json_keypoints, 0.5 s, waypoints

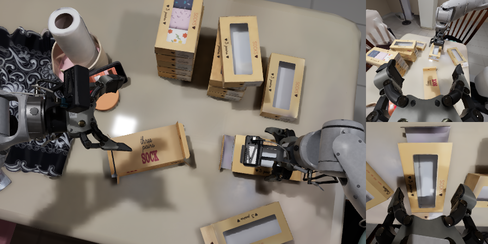R 398 -173 40, 1 35 -94, 100 7 4, 121. L 367 148 289, 33 -91 -26, -94 -34 0, 121. Camera 227 14 884, 24 5 -97, 22 -98 0
{"right": {"points": [396.8, -214.6, 152.1, 327.9, -178.3, 36.9, 468.1, -167.9, 42.2]}, "left": {"points": [327.8, 256.6, 319.7, 301.3, 123.5, 289.1, 433.4, 171.5, 288.9]}}

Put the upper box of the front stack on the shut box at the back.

{"right": {"points": [395.2, -214.2, 136.1, 325.7, -178.0, 21.2, 465.8, -167.4, 25.8]}, "left": {"points": [327.8, 256.5, 319.9, 301.3, 123.4, 289.3, 433.4, 171.4, 289.0]}}
